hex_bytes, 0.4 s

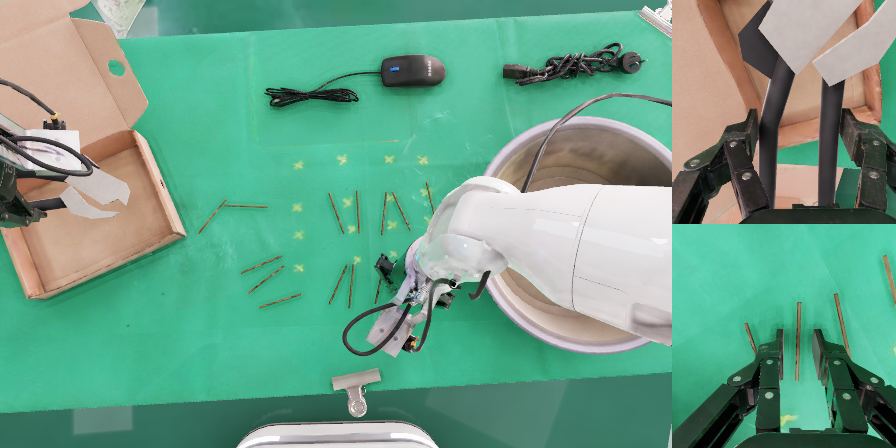R 104 939 46, -6 99 -9, -87 0 50, 23. L -395 776 171, -5 100 2, 14 2 -99, 64. Camera 953, 0 99 16, 100 0 0

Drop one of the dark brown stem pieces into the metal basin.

7FF8058027FD7FF7F6FFF800800800800800800C4A
